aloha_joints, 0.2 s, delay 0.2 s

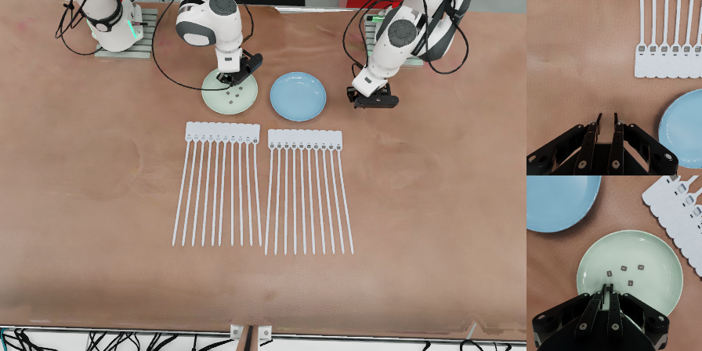R joints 36 23 27 -140 -26 159 39, 170 -83 18, -3 2 -100, 73 -68 -4, 11. L joints -20 -1 -12 -169 -4 167 -29, 269 359 41, -1 0 -100, -1 -100 0, 27. Camera 860 20 1022, -31 1 -95, -2 100 1
[-0.340, -0.009, -0.217, -2.952, -0.070, 2.914, -0.500, 0.31, 0.637, 0.397, 0.470, -2.448, -0.460, 2.777, 0.675, 0.13]

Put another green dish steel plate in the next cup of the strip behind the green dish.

[-0.340, -0.009, -0.217, -2.952, -0.070, 2.914, -0.500, 0.30, 0.561, 0.343, 0.538, -2.441, -0.375, 2.706, 0.624, 0.12]
